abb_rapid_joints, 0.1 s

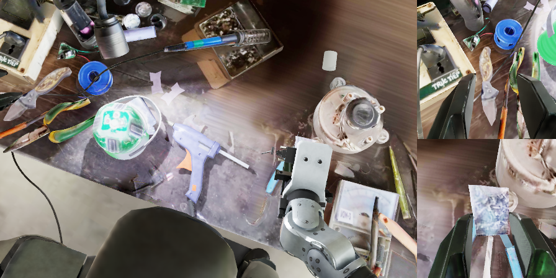R joints -37 -49 58 -16 74 16 -44, 279 -104 49, 70 14 -70, 21 -98 1, 31. L joints 20 70 24 21 -42 5 -63, 197 359 116, 60 -42 -68, -53 -84 6, 37. Camera 111 -7 1017, 14 6 -99, 39 -92 0
T_ROB_R: MoveAbsJ [-36.7,-48.6,58.4,-15.7,74.2,15.8,-44.2], vmax, fine, tool0;
T_ROB_R: g_MoveTo 30.6;
T_ROB_L: MoveAbsJ [20.5,69.9,23.6,20.9,-42.1,5.0,-63.0], vmax, fine, tool0;
T_ROB_L: g_MoveTo 36.7;

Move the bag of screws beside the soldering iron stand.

T_ROB_R: MoveAbsJ [-42.1,-42.5,59.1,-13.9,77.0,20.7,-47.8], vmax, fine, tool0;
T_ROB_R: g_MoveTo 0.0;
T_ROB_L: g_MoveTo 36.4;
